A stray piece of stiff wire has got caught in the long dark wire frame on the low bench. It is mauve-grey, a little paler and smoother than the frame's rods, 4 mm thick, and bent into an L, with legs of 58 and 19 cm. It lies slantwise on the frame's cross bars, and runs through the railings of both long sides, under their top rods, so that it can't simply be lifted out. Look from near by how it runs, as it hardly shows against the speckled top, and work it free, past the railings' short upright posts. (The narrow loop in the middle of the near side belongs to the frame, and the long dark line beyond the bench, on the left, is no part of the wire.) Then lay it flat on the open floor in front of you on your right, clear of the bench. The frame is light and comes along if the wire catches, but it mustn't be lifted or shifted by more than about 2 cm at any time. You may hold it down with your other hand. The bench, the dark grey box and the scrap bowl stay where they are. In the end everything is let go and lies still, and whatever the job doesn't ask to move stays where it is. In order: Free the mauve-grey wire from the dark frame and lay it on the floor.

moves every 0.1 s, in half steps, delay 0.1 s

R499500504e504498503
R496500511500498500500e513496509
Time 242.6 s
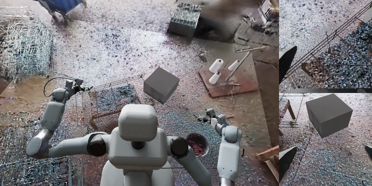C559 R615766374472558576593497537102e610735233 L392769438532560574592500460101e362728291

R491500525500494500500e525490519
R488500538500492500500e539484530
R482502549500490498500e549480542
R474504560500488498500e555474554
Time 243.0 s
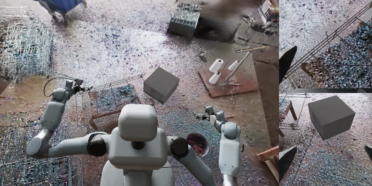C559 R612765380468558575591497541102e615733238 L392769438532560574592500460101e362728291

R466506571498486500500e562470567
R458510579498486500500e566468580
R446514585498484500500e565466592
R433522589496482499500e563464606
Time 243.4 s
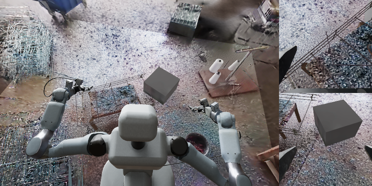C559 R604766396461558572587496550102e627727252 L392769438532560574592500460101e362728291

R422528593496482499500e559462622
R410534592496482499500e549462632
R397542590494480499500e541464645
R385550587492480498500e528468656
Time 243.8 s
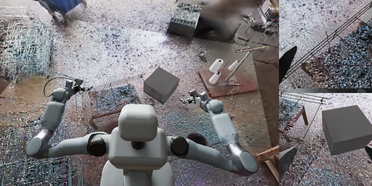C559 R587771415453560565579497561102e638720277 L392769438532560574592500460101e362728291

R373556583492482498500e512472664
R363562575492482498500e496478666
R355570563490482498500e479480667
R351572554491484496500e463484666
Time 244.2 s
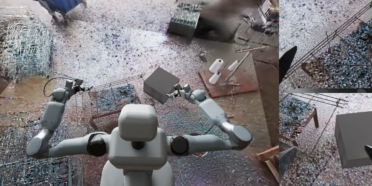C559 R560782431445563555571500571102e640715310 L392769438532560574592500460101e362728291

R343578542491484494500e447492663
R336584525491484494500e430498655
R336584512491484494500e418504645
R339586501493484493500e406508634
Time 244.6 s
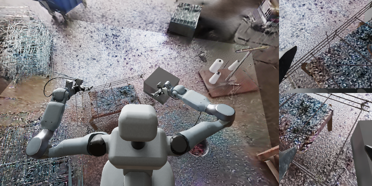C559 R527796438442568545562502578102e628713342 L392769438532560574592500460101e362728291

R343584491495486493500e399512621
R347582478493488493500e391514607
R356576467495488493500e390516592
R363568463497488493500e389518578
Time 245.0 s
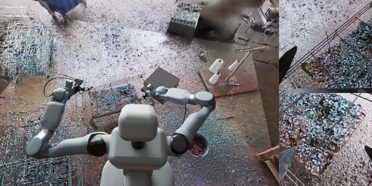C559 R495812436441572537555502584102e608715365 L392769438532560574592500460101e362728291

R374564457497490493500e391518564
R385556455499490494500e396518551
R401550456499490494500e406518541
R412544458499492494500e416516530
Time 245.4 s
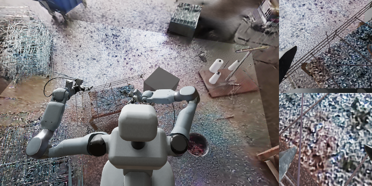C559 R469823427441575531548501588102e587718378 L392769438532560574592500460101e362728291

R428534463501494496500e428514522
R443526468e442510515
R462520478500498498500e459508510
R478514487e475506505
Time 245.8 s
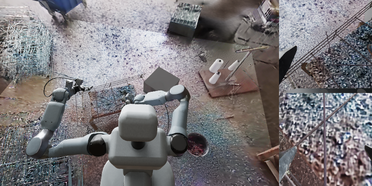C559 R455829420442576529544500590102e574720382 L392769438532560574592500460101e362728291

R493506496e489502502
hold
R502502502
hold
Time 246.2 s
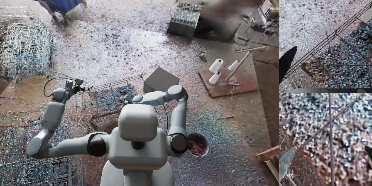C559 R453830418442576528544500590102e571721383 L392769438532560574592500460101e362728291

hold
hold
hold
R500504502500500500460
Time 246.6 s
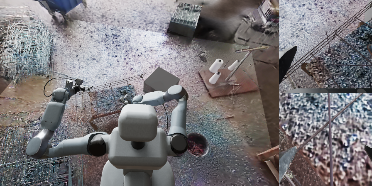C559 R453830419442576529544500590102e571721383 L392769438532560574592500460101e362728291

R497508504500500498460
R498506502500500498460
R498506502500500500460
R497510504500500500469
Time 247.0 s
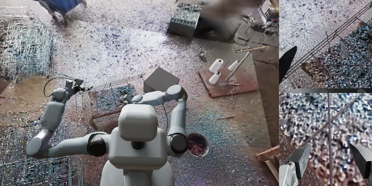C559 R453831419442576529544499590056e570721383 L392769438532560574592500460101e362728291

R498512502500500500481
R496506499500498500493
R500506500
R500508500
